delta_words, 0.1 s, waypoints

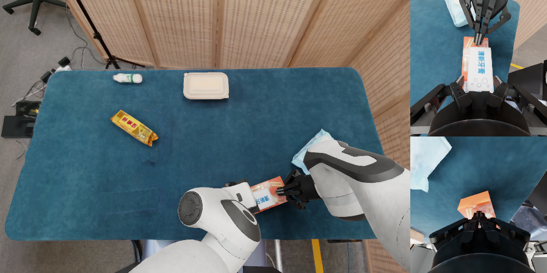R 247 785 106, -51 86 1, 0 1 -100, 1. L 121 775 64, 49 86 9, 32 -8 -95, 75. Camera 848, -2 93 37, 100 2 0

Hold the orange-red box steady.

R right 10 up 30 tipaway 0 close 1 L left 21 up 68 away 18 tipaway 0 open 1
